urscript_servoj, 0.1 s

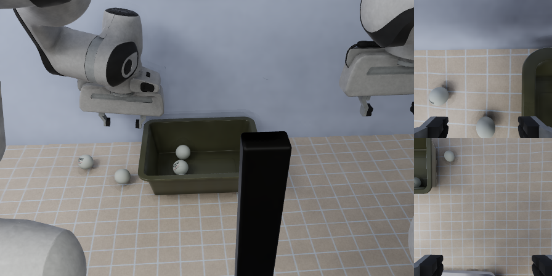R joints 0 -38 1 -160 1 120 44, 323 -296 326, -3 0 -100, 1 -100 0, 78. L joints -6 25 -2 -120 13 143 26, 575 231 136, 0 12 -99, 1 -99 -12, 64. Camera -244 59 706, 79 -4 -61, -5 -100 0
servoj([-0.0011, -0.6678, 0.0186, -2.7853, 0.0093, 2.0950, 0.7759]) # right
rq_move(0) # right
servoj([-0.1035, 0.4292, -0.0357, -2.0933, 0.2227, 2.4901, 0.4588]) # left
rq_move(46) # left

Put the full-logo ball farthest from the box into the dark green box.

servoj([0.0287, 0.4270, -0.0481, -2.1454, 0.1447, 2.5614, 0.6469]) # left
rq_move(45) # left
